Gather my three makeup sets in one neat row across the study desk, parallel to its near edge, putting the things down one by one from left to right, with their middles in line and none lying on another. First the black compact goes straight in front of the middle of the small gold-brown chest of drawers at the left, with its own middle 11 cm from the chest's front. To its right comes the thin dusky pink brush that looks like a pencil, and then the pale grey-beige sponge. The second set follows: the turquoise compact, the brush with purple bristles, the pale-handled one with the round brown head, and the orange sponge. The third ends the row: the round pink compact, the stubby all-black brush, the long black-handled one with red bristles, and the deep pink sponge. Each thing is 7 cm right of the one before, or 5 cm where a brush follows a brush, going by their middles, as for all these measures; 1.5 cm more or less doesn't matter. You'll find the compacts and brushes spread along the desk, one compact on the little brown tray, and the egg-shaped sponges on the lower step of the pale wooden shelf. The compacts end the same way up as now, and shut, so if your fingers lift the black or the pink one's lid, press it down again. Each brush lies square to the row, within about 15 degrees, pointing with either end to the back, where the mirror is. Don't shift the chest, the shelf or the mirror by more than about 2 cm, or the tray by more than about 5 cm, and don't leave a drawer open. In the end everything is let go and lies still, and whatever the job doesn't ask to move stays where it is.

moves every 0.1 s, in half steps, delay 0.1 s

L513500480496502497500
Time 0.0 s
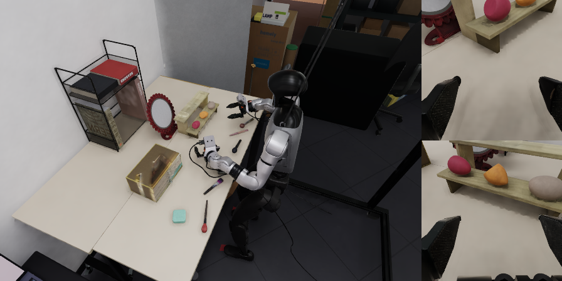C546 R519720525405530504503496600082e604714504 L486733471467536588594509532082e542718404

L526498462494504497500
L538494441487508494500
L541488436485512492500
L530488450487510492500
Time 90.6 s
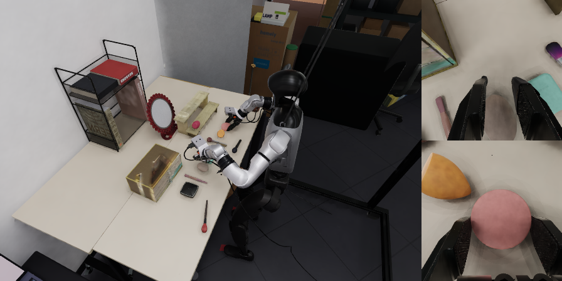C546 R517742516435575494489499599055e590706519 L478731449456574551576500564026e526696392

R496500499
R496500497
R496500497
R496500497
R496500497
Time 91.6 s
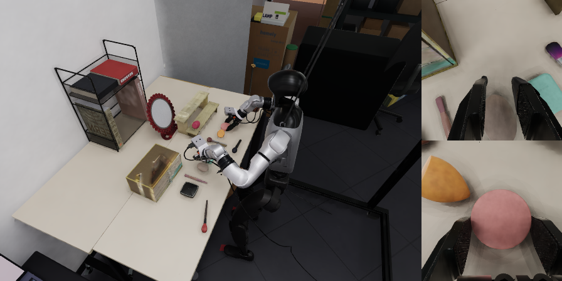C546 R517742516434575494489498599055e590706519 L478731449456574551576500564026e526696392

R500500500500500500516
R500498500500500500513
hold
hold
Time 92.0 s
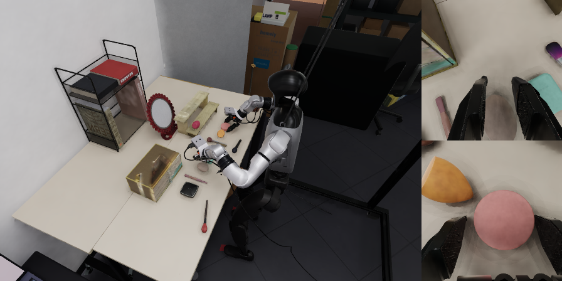C546 R517742516434575493488499599070e590706519 L478731449456574551576500564026e526696392

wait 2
R502482502
R504464503
R505442493500490502500
R502424486499478506500
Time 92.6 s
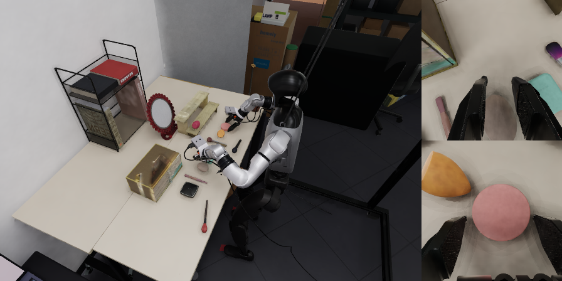C546 R518740516436577494489498599070e590705520 L478731449456574551576500564026e526696392

R509432469499466506500
R512442451497458506500
R512456437497452508500
R513464431497450508500
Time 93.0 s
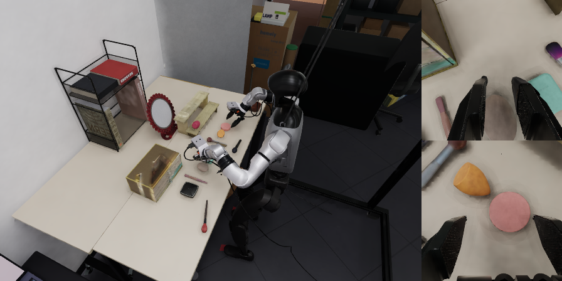C546 R521731512438577483471498596070e591698524 L478731449456574551576500564026e526696392

R514474429497448506500
R515480432499450506500
R515484430499450506500
R517488430499450506500
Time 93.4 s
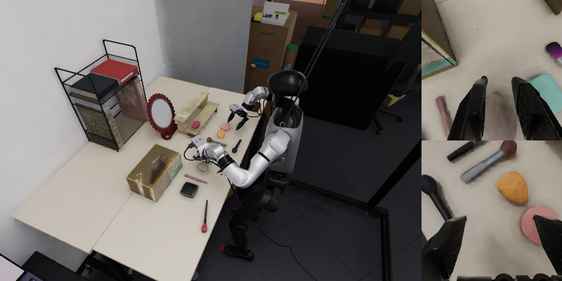C546 R525728500445576465445499584070e591693526 L478731449456574551576500564026e526696392

R517492430499450504500
R519496432499450504500
R512498453499466504500
R511502459497470504500
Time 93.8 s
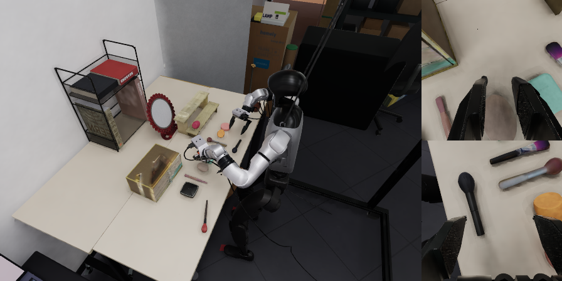C546 R528727489456575451424499566070e589692527 L478731449456574551576500564026e526696392

R508502461497472504500
R507502457499470504500
R505500468499476504500
R504504474499482504500
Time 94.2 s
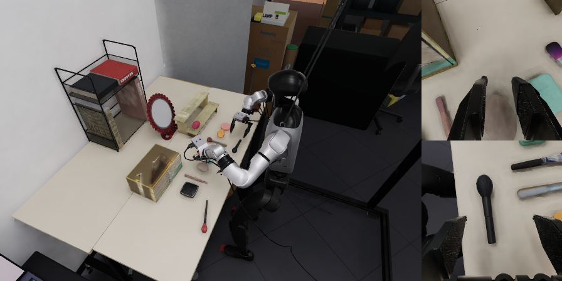C546 R530728483464575445416499554070e587692527 L478731449456574551576500564026e526696392

R501506480497488504500
R499506482497490504500
R499506484497492504500
R499506484499492504500
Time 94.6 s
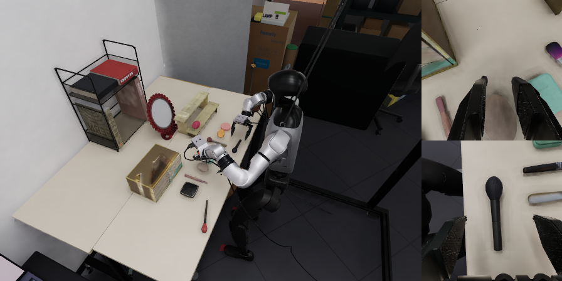C546 R531730480468575442412500548070e586694526 L478731449456574551576500564026e526696392

R497506483499492504500
R496504485499492504500
R496500489499494504500
R497496493
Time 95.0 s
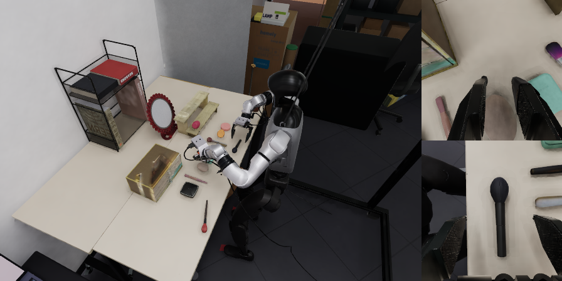C546 R532732478470575441411500546070e585695526 L478731449456574551576500564026e526696392

R495494495
R495492495
R497492495
R497494495
R497494495
R496496497
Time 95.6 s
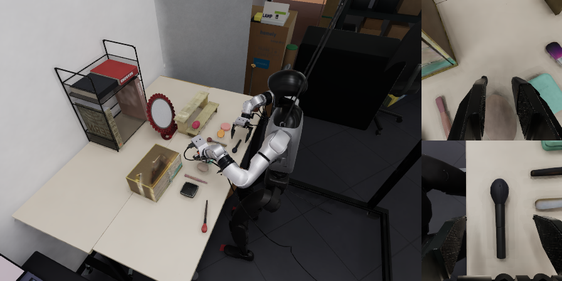C546 R532732477470575441411499545070e585695526 L478731449456574551576500564026e526696392

R498496498
hold
hold
hold
R498510500500500500470
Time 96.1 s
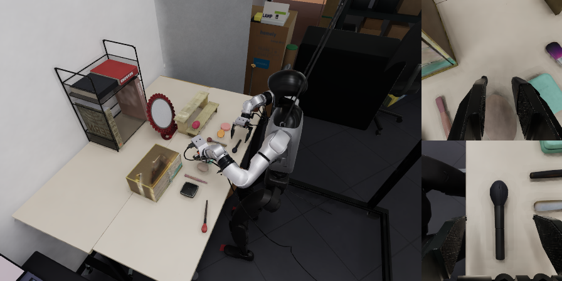C546 R531732477469574441410498544070e585695525 L478731449456574551576500564026e526696392

R498522500498500500470
R498532500500500500482
R502536500
R500532498
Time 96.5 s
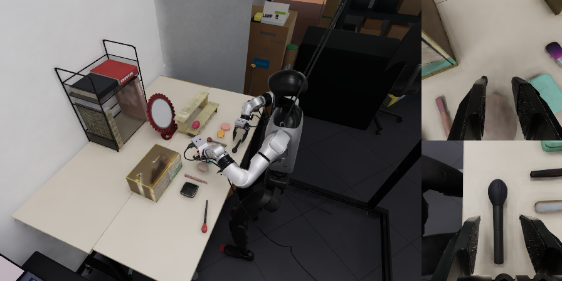C546 R531734477469574440410498544041e585696525 L478731449456574551576500564026e526696392

R502530498
R502526498
R504518499
R502518498
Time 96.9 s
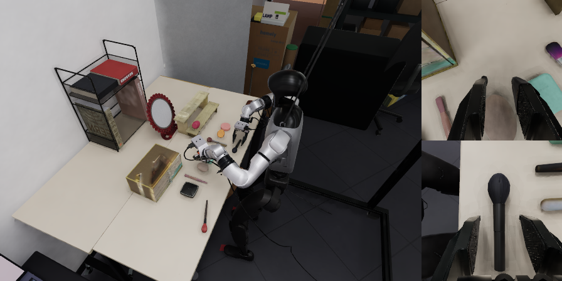C546 R531738476469574440410498544041e585698524 L478731449456574551576500564026e526696392

R503520496
R503522496
R504520499
R504514499
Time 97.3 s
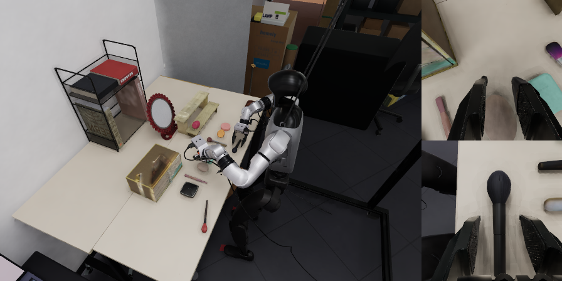C546 R530740476469574440410498544041e584699523 L478731449456574551576500564026e526696392

R506510499
R506506499
R506506501
R504506501
R504506501
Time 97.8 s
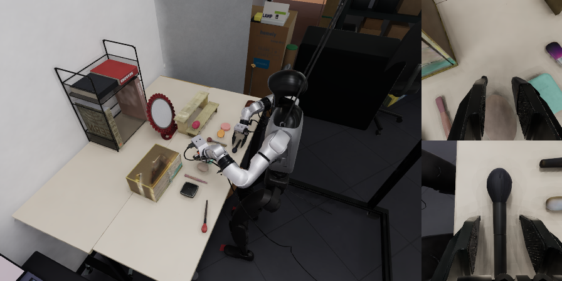C546 R530741475469574440410498544041e585700523 L478731449456574551576500564026e526696392

R504506501
R504502499
hold
hold
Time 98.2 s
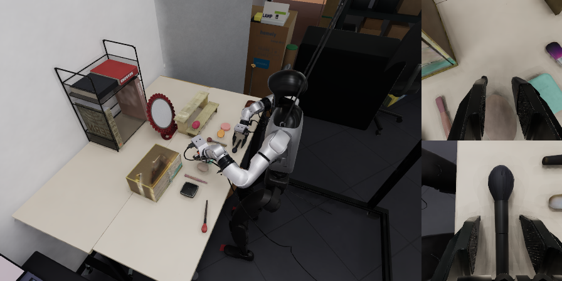C546 R531742476470574440410498544041e585700523 L478731449456574551576500564026e526696392

hold
R500500500500500500460 L500500500500500500510
R500500500500500500460 L500500500500500500510
R500500500500500500474 L500500500500500500506
R500500500500500500488
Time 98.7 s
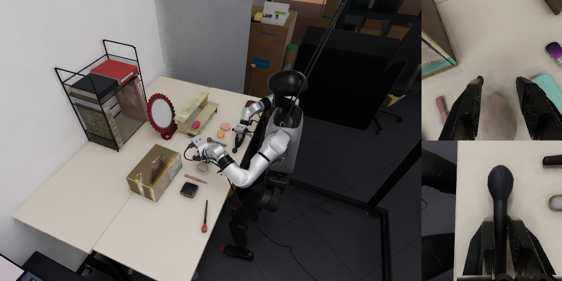C546 R531742475470574440410498544013e585700523 L478731449456574551576500564035e526695392

R500500500500500500488
R500500500500500500488
R500484500 L504500472498504498500
R500466500 L511500445494510497500
R497450506500504500490 L512500423489520494500
R494442511498508502490 L514496425489528492500
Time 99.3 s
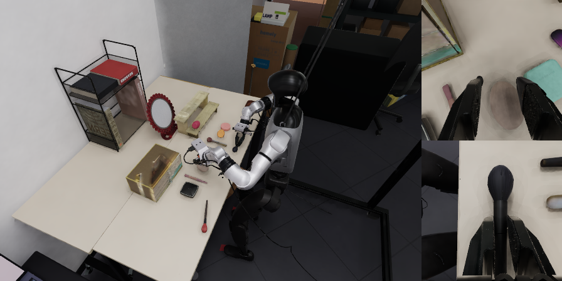C546 R531739476469575441410498544013e585699524 L480732443460576551579500562035e528692388

R496450513498510500490 L511498435489526492500
R492464523500518502490 L514506429487524492500
R491478533500526502490 L514508425485526492500
R490486537500530502490 L510506425485524493500
